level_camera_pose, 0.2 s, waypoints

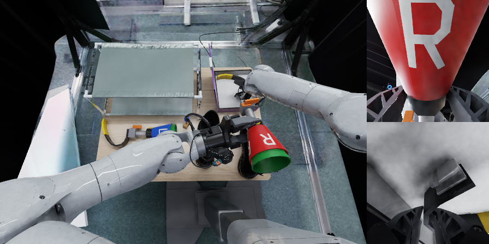R 321 755 440, 17 90 40, -91 -1 42, 15. L 206 464 143, 96 -2 27, 12 91 -39, 45. Camera 792, 0 95 32, 100 0 0
R580689360517590540409499542015 L552616286596498527512591461045

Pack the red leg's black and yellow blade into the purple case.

R581689360518590540409499542015 L552616286596499527512591461000
